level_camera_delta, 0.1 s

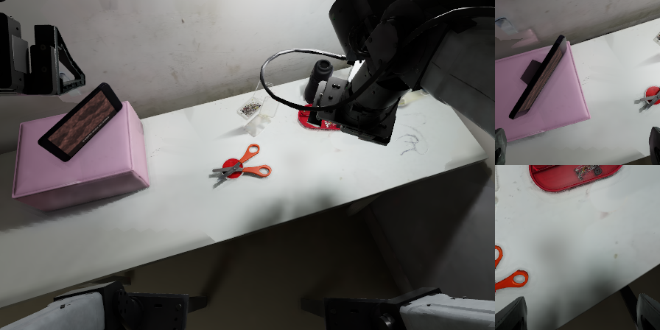R 153 394 256, 3 97 25, 95 6 -32, 73. L -261 245 234, 2 87 49, 100 -1 -1, 98. Camera 569, -2 91 42, 100 2 0

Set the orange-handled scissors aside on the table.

R473529510494515501492
